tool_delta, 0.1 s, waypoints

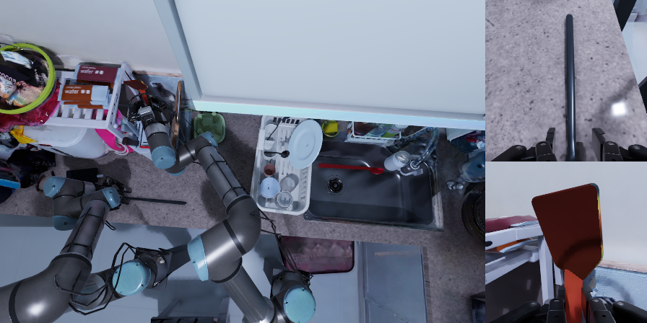R -380 960 497, -38 24 89, 92 6 38, 21. L -522 1227 131, 49 87 -5, -9 0 -100, 45. Camera 1472, 0 97 24, 100 0 0

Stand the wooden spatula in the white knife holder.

R495501502499499499528 L500500500500500500499
